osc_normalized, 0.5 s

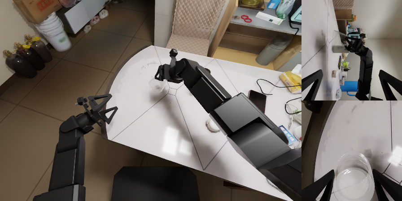R 647 -25 123, 36 51 -78, 21 -86 -47, 64. L 483 186 160, 65 -76 0, 0 0 100, 99. Base. Camera 219 26 633, 51 1 -86, 0 -100 -1

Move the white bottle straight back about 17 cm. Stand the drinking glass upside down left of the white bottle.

[0.243, -0.152, -0.095, -0.558, -0.093, 0.080, 0.19, 0.000, 0.002, 0.000, 0.000, 0.000, 0.000, -1.00, 0.000, 0.000, 0.000]
